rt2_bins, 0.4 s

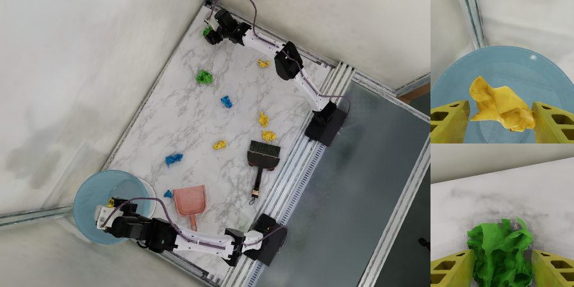R 664 -427 25, 66 -11 -74, -17 -99 -1, 52. L 546 453 368, 83 23 -51, 26 -96 0, 52. Camera 282 197 1344, 7 -12 -99, -87 -49 0

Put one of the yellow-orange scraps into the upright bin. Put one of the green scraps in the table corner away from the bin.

0 128 128 128 128 129 128 120 128 128 127 128 128 128 125
